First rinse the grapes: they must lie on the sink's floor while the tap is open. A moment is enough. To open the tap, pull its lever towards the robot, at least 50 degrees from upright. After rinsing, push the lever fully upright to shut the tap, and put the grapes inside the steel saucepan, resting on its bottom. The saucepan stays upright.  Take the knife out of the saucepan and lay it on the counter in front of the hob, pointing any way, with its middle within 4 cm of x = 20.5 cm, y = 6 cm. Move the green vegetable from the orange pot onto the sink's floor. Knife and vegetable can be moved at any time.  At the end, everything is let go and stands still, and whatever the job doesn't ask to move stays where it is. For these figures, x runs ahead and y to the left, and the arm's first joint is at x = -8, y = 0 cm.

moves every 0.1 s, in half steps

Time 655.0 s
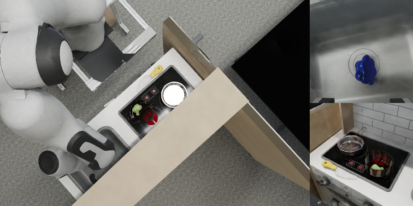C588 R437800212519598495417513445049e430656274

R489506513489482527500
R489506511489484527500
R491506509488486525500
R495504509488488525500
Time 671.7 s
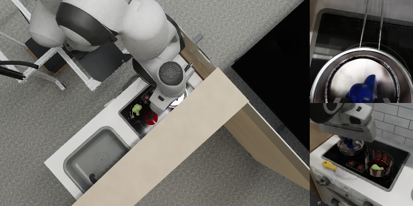C588 R513797270508599488438495422016e471651308

R505512493496496496518
R503508494496496496518
R503508494496496496518
R503508494496496496500
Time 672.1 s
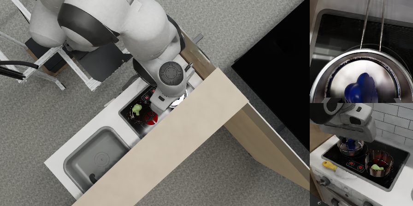C588 R513797270508599487439495421035e472652308

R502508496
R500506496
R500504498
hold
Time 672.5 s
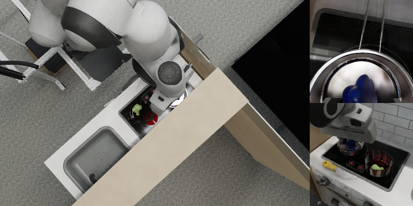C588 R513799269509599486440494420034e473652307

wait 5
R498484502
R496468504
R494452505
R491440507
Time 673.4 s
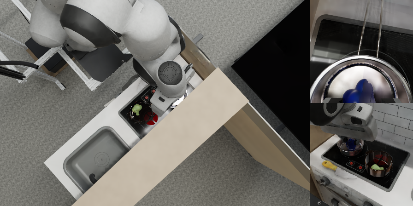C588 R514796268510598485440494421034e472651309

R475424507
R460412504
R434424499511500505466
R413440497517500506466
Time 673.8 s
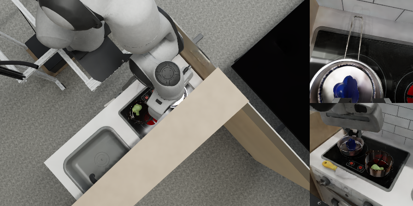C588 R510787265509598483439492421009e464646314

R412460501519500506482
R405472495519498506500
R405480493519498508500
R405482491519498508500
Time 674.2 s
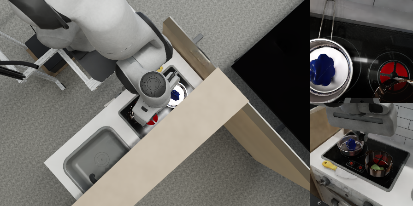C588 R498784261505599489439494421000e454642312

R423486498517498506500
R432486501515498505500
R442488506514498503500
R444488508512498503500
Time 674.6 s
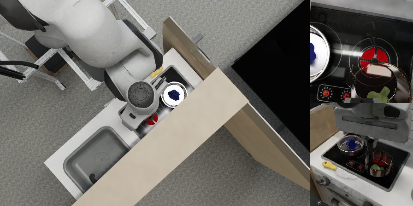C588 R489783257502600493439496421000e447641310

R450490507512498503500
R457490510512498503500
R465490512510498503500
R469492513510498503500
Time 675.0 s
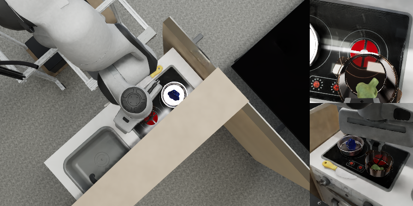C588 R484782255501600495439497421000e444640310

R471492515510498501500
R471494515510498501500
R471494515510498501500
R471494515510498501500
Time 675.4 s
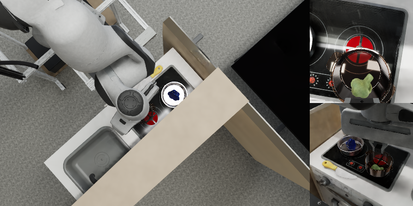C588 R481782254501600496439497421000e442640310

R477492516508498501500
R484492518508498501500
R488494519508498501500
R488494521508500501500
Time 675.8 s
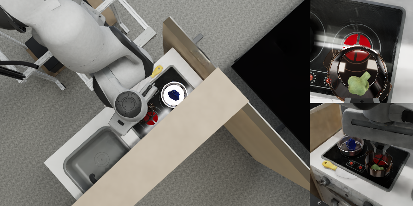C588 R480782254500600497440498420000e441640310

R490496521508500501500
R490496521506500501500
R492494517
R495494513
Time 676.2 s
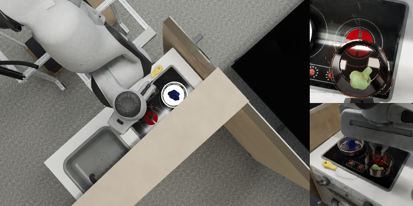C588 R479782256499600499440499420000e439639310

R499496508
hold
hold
hold
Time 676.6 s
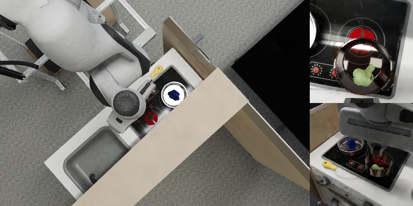C588 R479781257500600500440500420000e437639310

R500504498
R500504498
R500504498
R500504498
R500504498
R500504498
R500504498
R500502498
hold
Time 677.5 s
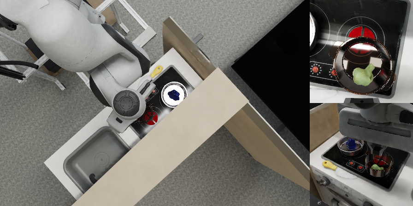C588 R478781257500600500440500420000e437639310

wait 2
R502500496
R502500496
R506506495
R508510497500502500500
R510516497
R510516497
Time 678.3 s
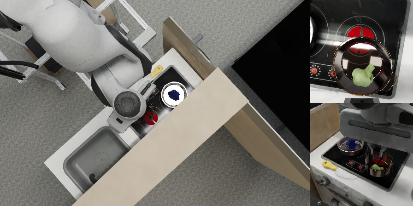C588 R479782257499600501438500421000e440639310

R512516497498502498500
R514516495
R514516495498502498500
R509518493
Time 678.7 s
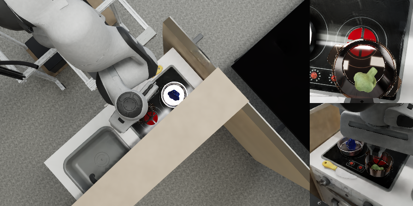C588 R480784257500600501436500423000e445640310

R503518490498502500500
R499520488
R495520488498504498500
R495520486
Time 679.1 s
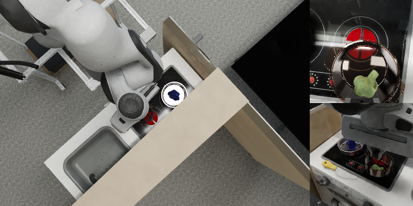C588 R481787256500600501435501424000e450642309

R493520487498504498500
R495520488
R497520490
R499518492
